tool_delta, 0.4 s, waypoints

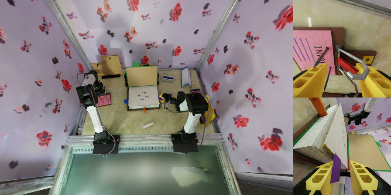R 125 875 508, -90 18 39, -8 -96 25, 30. L -431 924 595, 1 100 0, -24 0 97, 61. Camera 963, 0 86 50, 100 0 0

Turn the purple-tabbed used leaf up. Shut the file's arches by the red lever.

R496560496500497540494 L501502495496500500474
